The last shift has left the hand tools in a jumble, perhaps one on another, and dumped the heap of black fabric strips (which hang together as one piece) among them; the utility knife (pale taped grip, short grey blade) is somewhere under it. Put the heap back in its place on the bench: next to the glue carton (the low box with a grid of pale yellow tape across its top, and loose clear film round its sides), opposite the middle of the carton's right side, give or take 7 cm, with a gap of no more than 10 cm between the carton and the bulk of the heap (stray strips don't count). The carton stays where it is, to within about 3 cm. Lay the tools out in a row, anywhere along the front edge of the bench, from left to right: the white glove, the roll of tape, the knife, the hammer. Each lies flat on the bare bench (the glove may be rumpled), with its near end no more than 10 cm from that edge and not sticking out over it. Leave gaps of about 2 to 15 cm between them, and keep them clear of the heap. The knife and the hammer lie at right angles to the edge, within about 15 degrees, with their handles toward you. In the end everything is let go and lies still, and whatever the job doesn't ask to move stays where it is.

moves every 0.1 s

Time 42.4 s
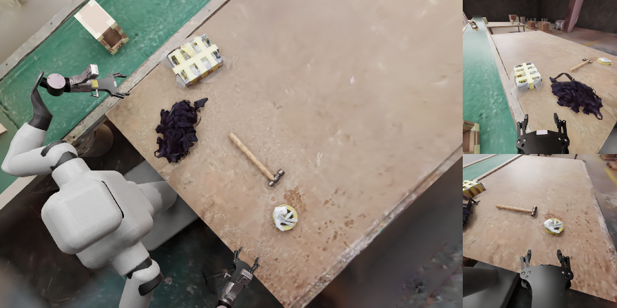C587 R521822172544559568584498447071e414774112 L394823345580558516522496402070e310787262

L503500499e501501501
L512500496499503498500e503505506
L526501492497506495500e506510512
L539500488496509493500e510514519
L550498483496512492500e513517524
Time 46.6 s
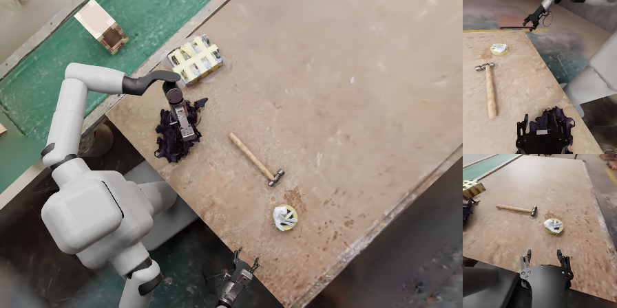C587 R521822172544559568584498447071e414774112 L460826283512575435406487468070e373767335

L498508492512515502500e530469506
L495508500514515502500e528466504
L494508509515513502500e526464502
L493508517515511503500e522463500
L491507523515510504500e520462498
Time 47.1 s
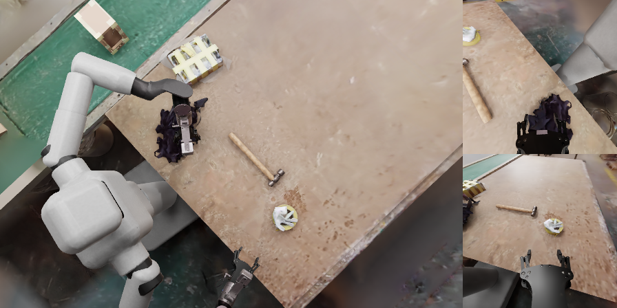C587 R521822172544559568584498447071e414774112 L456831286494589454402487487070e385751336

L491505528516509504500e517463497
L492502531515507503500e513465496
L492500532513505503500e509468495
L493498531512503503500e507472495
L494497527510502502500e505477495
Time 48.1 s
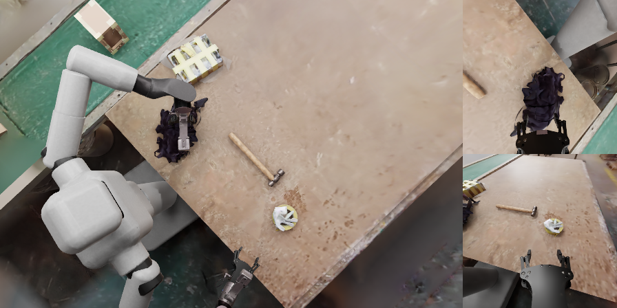C587 R521822172544559568584498447071e414774112 L450831305483597481402482494070e392731333

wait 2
L498506499
L496511498
L493514498
L494511499e502498499
L496512498e505498498
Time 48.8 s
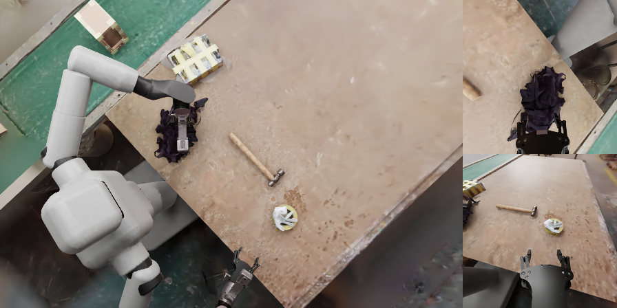C587 R521822172544559568584498447071e414774112 L449836304484597481402482493070e392732334

L499512497
L499512497
L499512497
L500509498
L499509499
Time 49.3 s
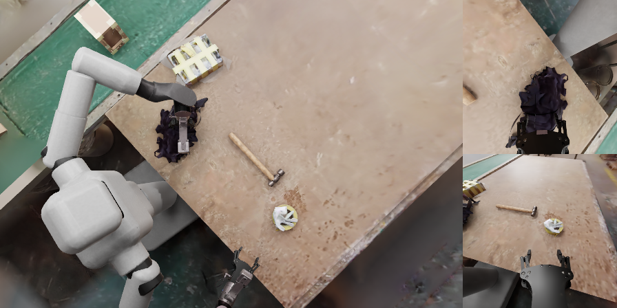C587 R521822172544559568584498447071e414774112 L449841303484597481402482494070e394734333

L499509500
L499509499
L500508499
L500506500
L499506500
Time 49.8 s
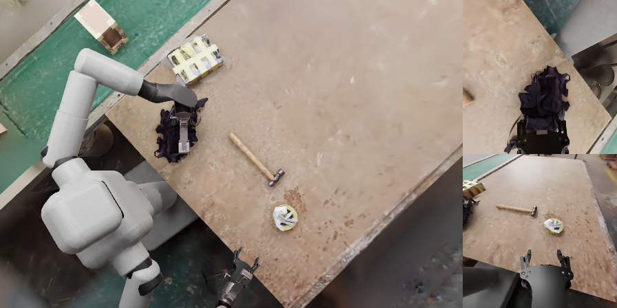C587 R521822172544559568584498447071e414774112 L449844303484597481402482493070e396736333

L499506500
L499506499
L500505500
L500505500
L500506500
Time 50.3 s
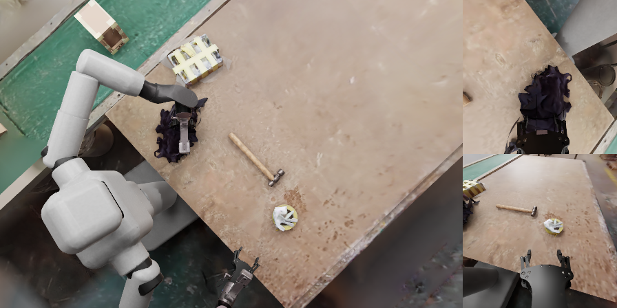C587 R521822172544559568584498447071e414774112 L449847303484597481402482493070e396737333

L499506499e499508501
L499504500e498507502
L499504499
L499505500
L499505500
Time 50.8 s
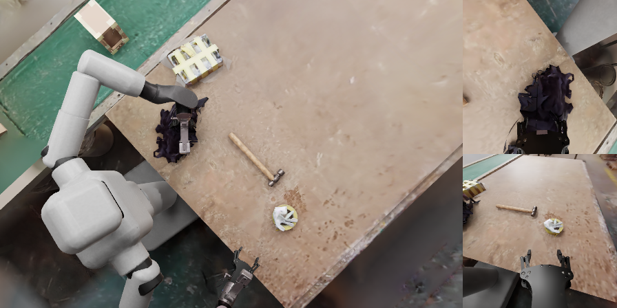C587 R521822172544559568584498447071e414774112 L449848303484597481402482494070e396739333

L499505500
L499505500
L500504500
L500503500
L499502500
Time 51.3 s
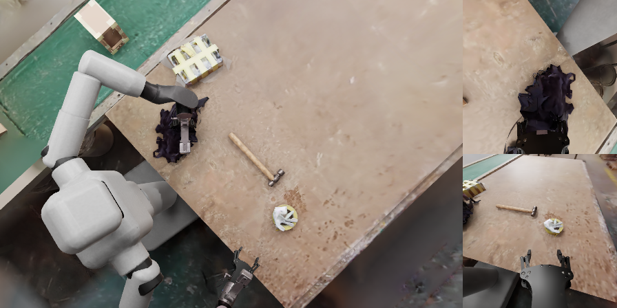C587 R521822172544559568584498447071e414774112 L449849303483597481402482494071e396740333

L499502500
L499502500
L499502500
L499502500
L499502500
L499502500
L499502500
L499502500
L499502500
L499502500
L499502500501500500460
L499502500501500500460
L499502500500500500460
L498504500500500500460
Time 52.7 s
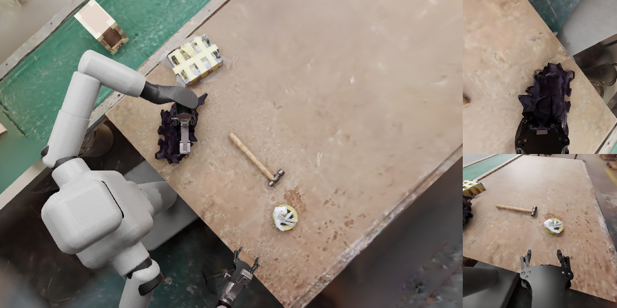C587 R521822172544559568584498447071e414774112 L449849303484597481402482494043e396739333

L498504500500500500460
L498504500500500500460
L498504500500500500460
L498498500
L498492500
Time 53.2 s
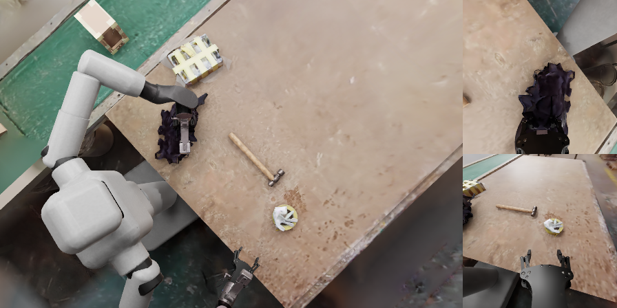C587 R521822172544559568584498447071e414774112 L449848303484597481402483494043e396739333

L498488500
L498490500
L500488500
L501485500
L501483500
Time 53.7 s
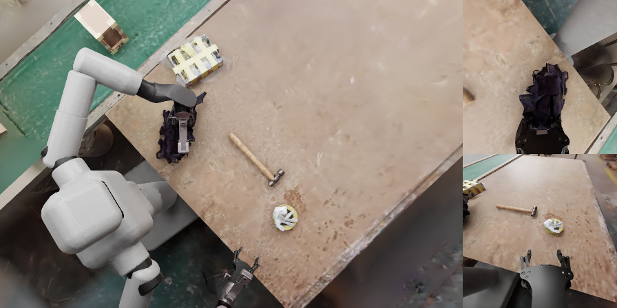C587 R521822172544559568584498447071e414774112 L448842303483597481402482494043e394736333

L501488500
L501488500
L500486499
L501484499
L501488500e500489498
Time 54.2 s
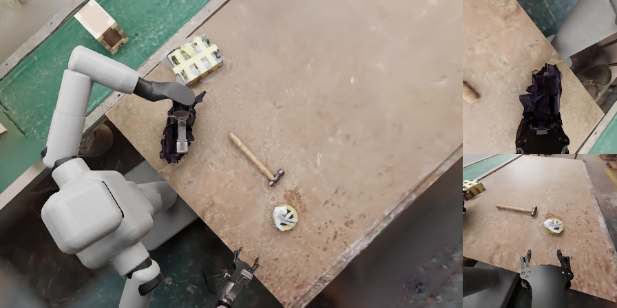C587 R521822172544559568584498447071e414774112 L448836303484597481402482494043e392733334

L501488500e500488497
L500486501
L501484500
L501488500
L501494499
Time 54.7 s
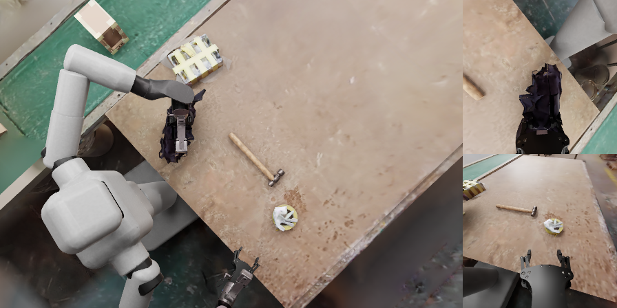C587 R521822172544559568584498447071e414774112 L449830303484597482402482494043e391728333

L500498499
hold
hold
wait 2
L500493500
L500488500
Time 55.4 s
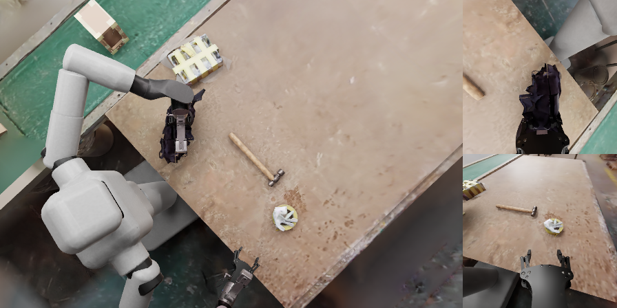C587 R521822172544559568584498447071e414774112 L449829303484597481402482494042e391727333

L501486500
L500486500
L500486500e499486496
L501487500e500486495
L501487502
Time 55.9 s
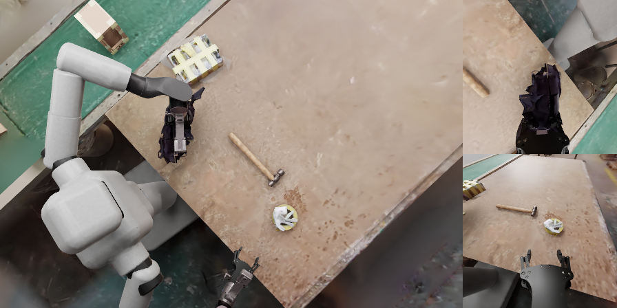C587 R521822172544559568584498447071e414774112 L449822303484597481402483493042e389723332

L500486501
L500487500
L501492500
L501497500
hold
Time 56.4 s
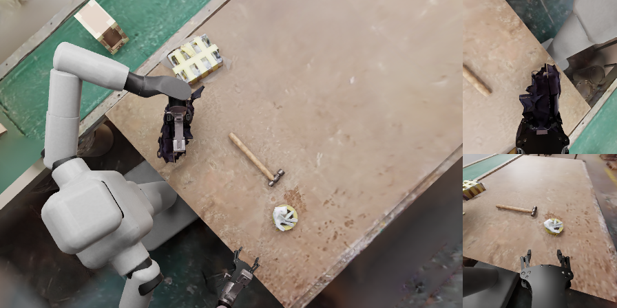C587 R521822172544559568584498447071e414774112 L449818303484597481402482494042e389721331

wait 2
L502501502e502500499
L510503506501502498490e506502499
L521506514502504497490e513505498
L530509519502507495490e519508496
L537511524503508494490e523510495
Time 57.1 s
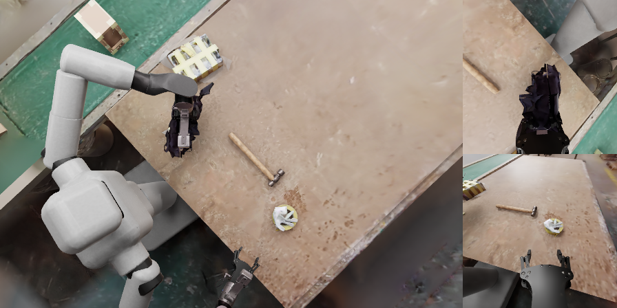C587 R521822172544559568584498447071e414774112 L458820309488598485401488501042e394723330

L542513527503509494490e527514493
L546514528503511494490e530517491
L546516529504512494490e532520489
L545516528504512494490e531521488
L541516525504513495490e530523486
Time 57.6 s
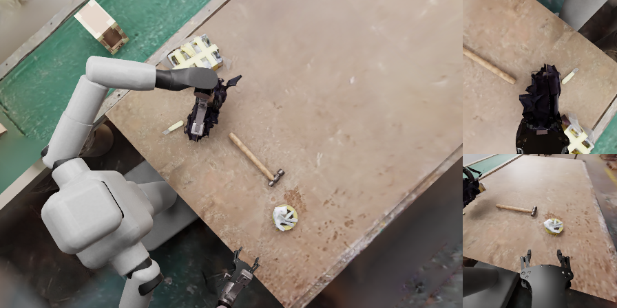C587 R521822172544559568584498447071e414774112 L480826324496600493402498522042e408731325

L537516522504513496490e529524484
L532516518504512497490e527525483
L527516515503511498490e524524483
L521515511502510499490e521523483
L516513509502509499490e517520485
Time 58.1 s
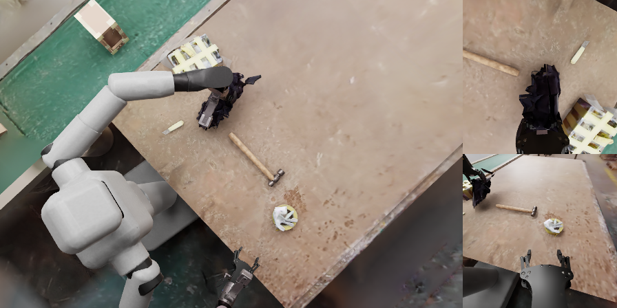C587 R521822172544559568584498447071e414774112 L493832332499600498409500541042e419742318

L511511506502507500490e513517487
L507509504501505500490e510513490
L504506501500503500490e506508493
L502503501e503504497
hold
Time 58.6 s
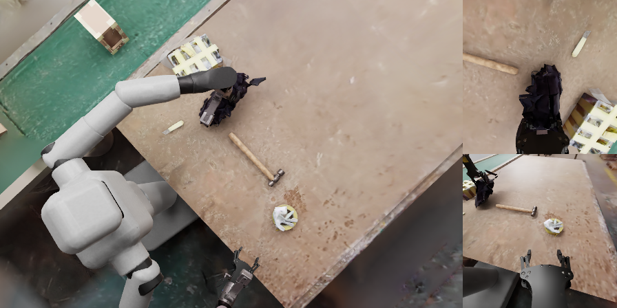C587 R521822172544559568584498447071e414774112 L497835334500600500412500548042e423747314

hold
hold
hold
hold
L499506500
L500512500
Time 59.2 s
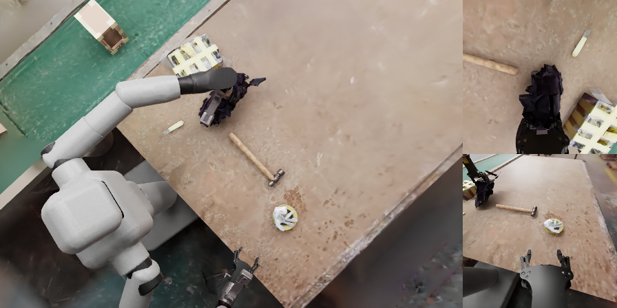C587 R521822172544559568584498447071e414774112 L497837334500600500412500548042e424748313

L500516500
L499515500
L499514500
L499515500
L499516500
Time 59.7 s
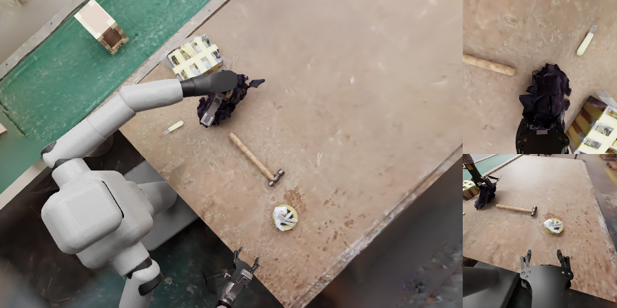C587 R521822172544559568584498447071e414774112 L497843334500600500412500548042e425752311

L499514500
L500511500
L499510500
L499507499500500500518
L498504499500500501518
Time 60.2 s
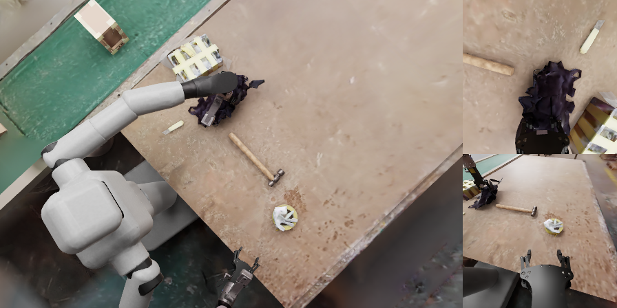C587 R521822172544559568584498447071e414774112 L497847335500600500412500548049e426756309

L498504498500500501516
L499502499
hold
hold
hold
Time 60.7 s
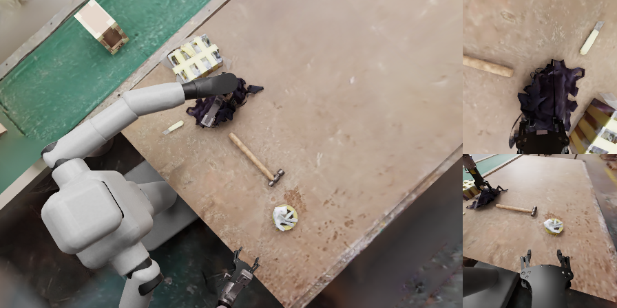C587 R521822172544559568584498447071e414774112 L497848334500600500412500548059e426756309

L500494501
L500488501
L500484501
L501483500
L501484500
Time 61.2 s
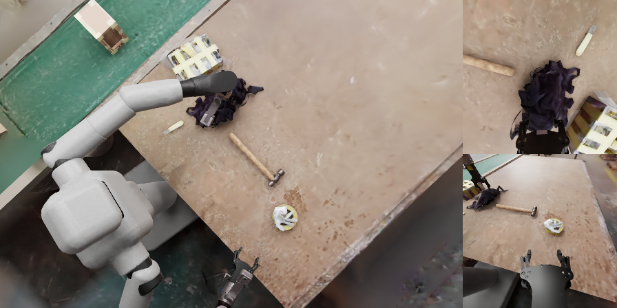C587 R521822172544559568584498447071e414774112 L496843334499600500412499548059e425752312

L502484500
L502484500
L502483499
L501484499
L501484500
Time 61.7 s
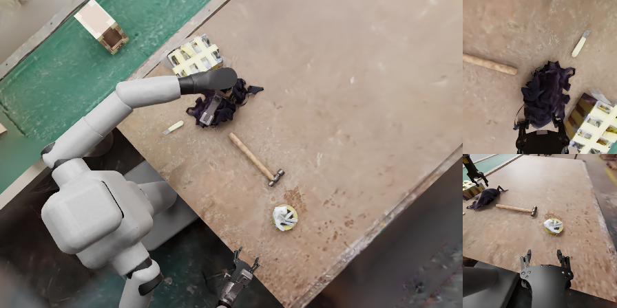C587 R521822172544559568584498447071e414774112 L496835334499600500412499548059e424747314

L501484500
L501484500
L501490499e500489500
L501495499e501492498
L500498502
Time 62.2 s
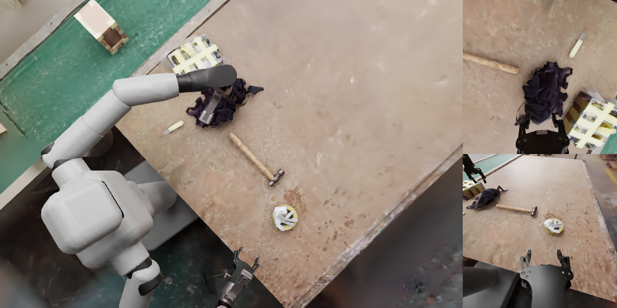C587 R521822172544559568584498447071e414774112 L496831335499600500412499547059e423743314

hold
L502499498
L501500498
hold
hold
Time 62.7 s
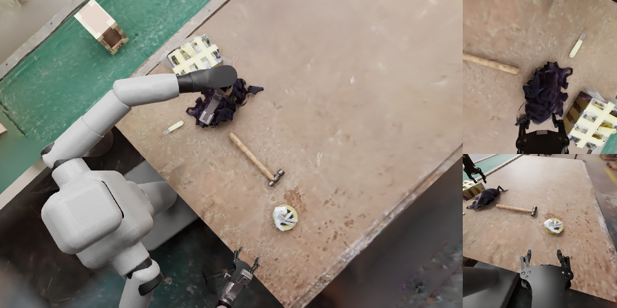C587 R521822172544559568584498447071e414774112 L496831334499600500412499548059e423743314

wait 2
L501500498499500499500e499499501
L502503492495498497500e495498505
L502505484490494494500e490497510
L502507478486490492500e485495515
L502505473483487490500e481494518
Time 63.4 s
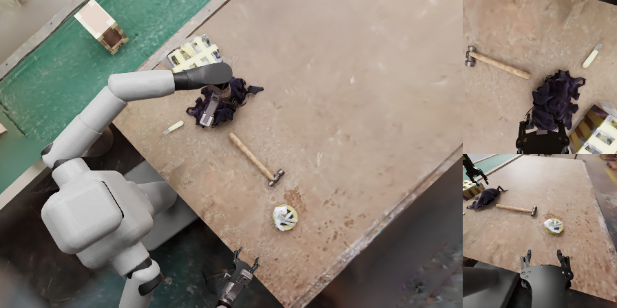C587 R521822172544559568584498447071e414774112 L499833326511598484409517537059e418741319

L502503471480484489500e476494520
L502498471477480489500e472494522
L501494475476475489500e468493522
L498491481476472489500e464492523
L494490488477469491500e460492521
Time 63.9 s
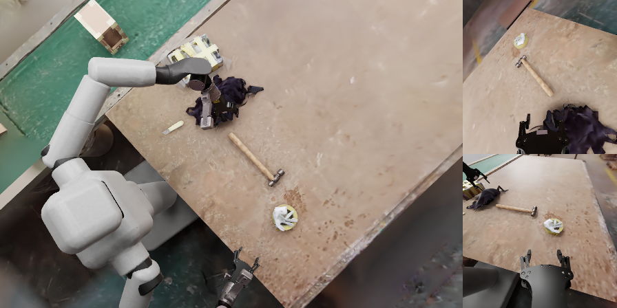C587 R521822172544559568584498447071e414774112 L502830313542581459410541490059e405738328

L489491496478466494500e458494519
L484493502479465497500e457495517
L476497507481465499500e457496514
L469502508484467502500e457497511
L463507506485469505500e459499508
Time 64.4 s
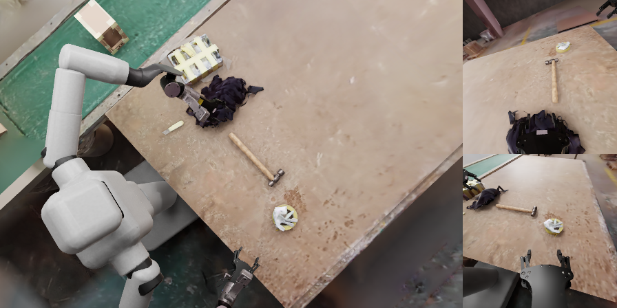C587 R521822172544559568584498447071e414774112 L492828315572564473445529422059e382735336

L460510503487472507500e462500506
L458512499489476508500e465501504
L460511495491480508500e470501502
L465509493493485508500e475501501
L473506492495490506500e482501500
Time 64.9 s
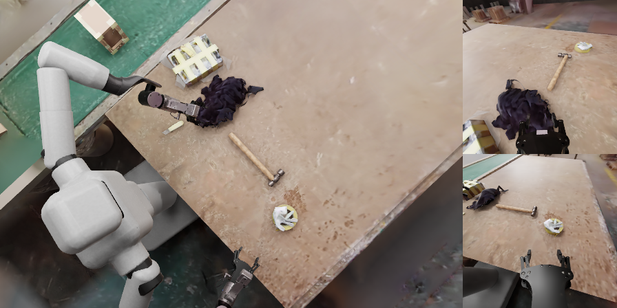C587 R521822172544559568584498447071e414774112 L474833315570570489474510404059e368736338

L485503495497494503500e489501500
L494502497498498502500e495501500
L498500500
hold
hold
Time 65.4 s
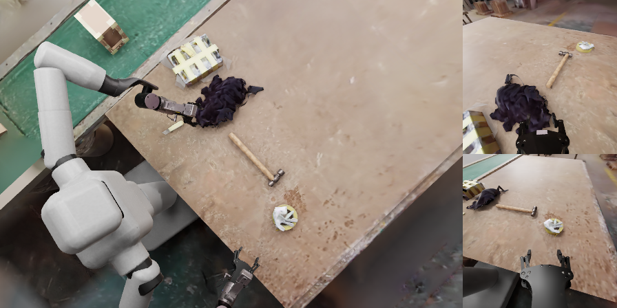C587 R521822172544559568584498447071e414774112 L470834314568572490479506402059e365736338

hold
L500500499500498500500e500501500
L500501498498494500500e502502500
L499504494495489500500e503503500
L495507494494484501500e505504501
L488511492493481504500e506504501
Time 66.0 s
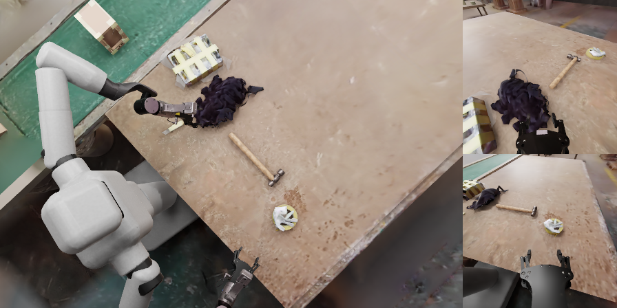C587 R521822172544559568584498447071e414774112 L469835313568573499499499400059e366737338

L480516491492478508500e507505501
L470521490492476511500e508506501
L461524489494477514500e508506501
L453525487495479517500e507506501
L450522486496481517500e506506500
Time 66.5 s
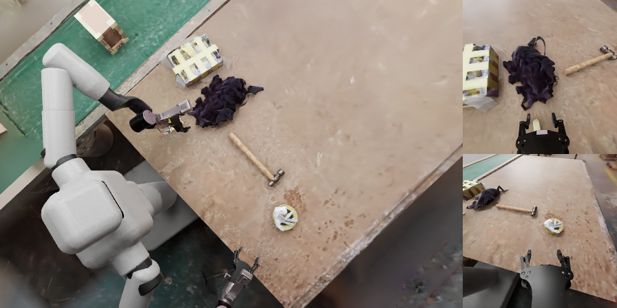C587 R521822172544559568584498447071e414774112 L450846310546587515541494409059e369740338

L452517486497485516500e505505500
L459512488498489514500e504503500
L475506492499494509500e503502500
L490502495500498503500e502501500
L498501498
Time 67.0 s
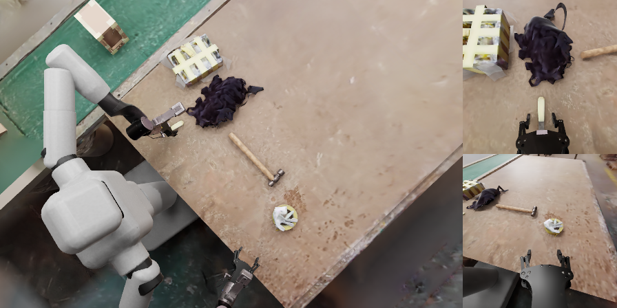C587 R521822172544559568584498447071e414774112 L437850306529594518554499416059e371741338

hold
L498501500
L498500500
hold
hold
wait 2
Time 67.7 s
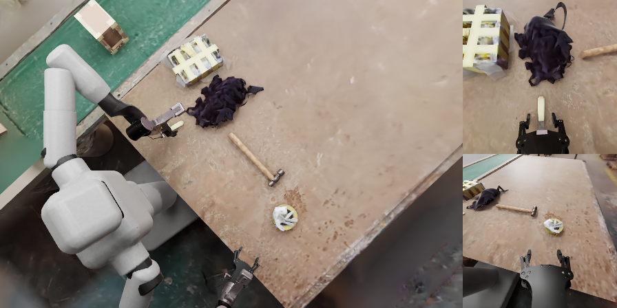C587 R521822172544559568584498447071e414774112 L436850306529594518554500416059e371741338

L501506501500501500484
L503512501500501500484
L502514501500501501489
L502514500e494521500
L503514501500501500500e489524500
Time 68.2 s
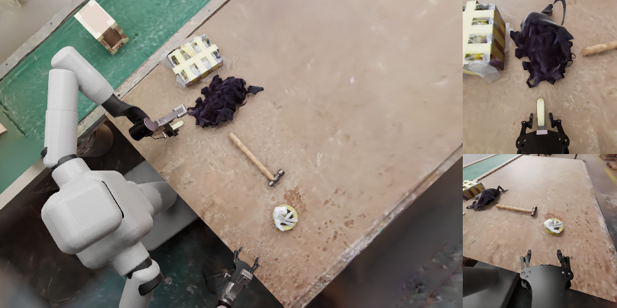C587 R521822172544559568584498447071e414774112 L438856306529594518552500415044e373746338

L501514500
L501508500499501500500
L503506501
L503508502e496512499
L502506501500500500460e495512499
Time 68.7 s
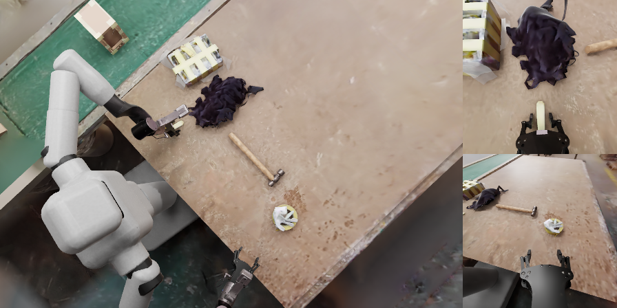C587 R521822172544559568584498447071e414774112 L439860307530594517551500414038e371751338

L499503500500499500460
L501498501500499500468
L502497500500500500480
L501498500500500500480
L501499500500500500480
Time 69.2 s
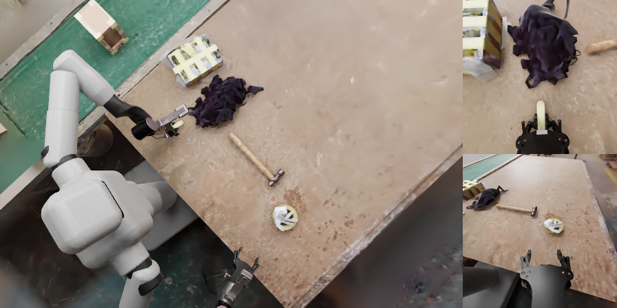C587 R521822172544559568584498447071e414774112 L438860307529594517552500415021e370752338

L501493500
L501487500
L502484501
L502484501e488498500
L502484501e488498500
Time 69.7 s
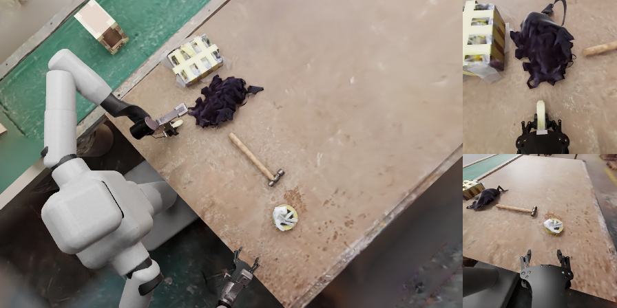C587 R521822172544559568584498447071e414774112 L438854307529594518552500415021e367750338

L501485500
L501490500
L502495501
hold
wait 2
L504499499500502498490e499500500
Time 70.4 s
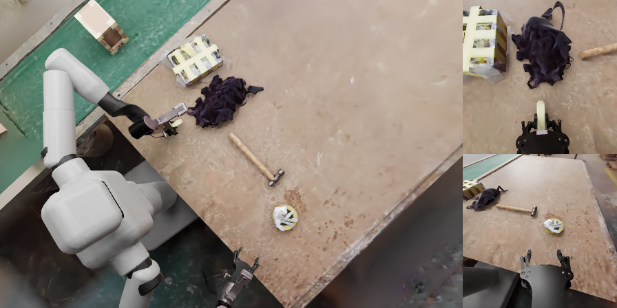C587 R521822172544559568584498447071e414774112 L439851307529594517552500414021e365749338

L512498496499505495490e498500500
L521497491498510491490e498501500
L528496486497515488490e497501500
L528496480497520486490e497502500
L525495474497523486490e497502500
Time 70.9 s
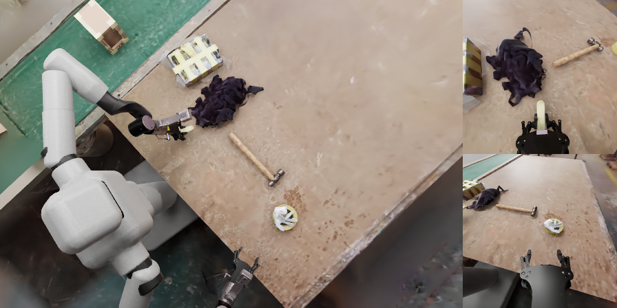C587 R521822172544559568584498447071e414774112 L452848299552586502525487404021e364750338

L517495469497525488490e497502500
L509496468497526491490e496502500
L500499468497525493490e496502500
L494502472498523495490e497502500
L489504476499521497490e498502500
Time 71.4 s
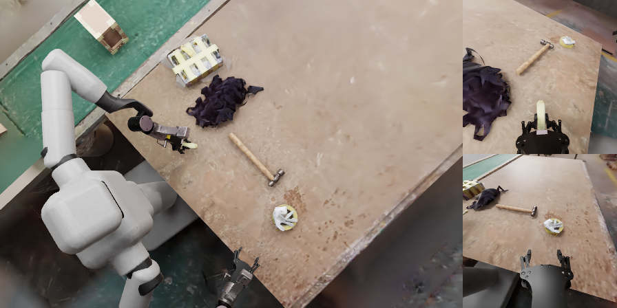C587 R521822172544559568584498447071e414774112 L455845282559576472478482404021e363750338

L488505483500516499490e498501500
L491504490500509500490e499501500
L495503496500503501490e499501500
L498502500
hold
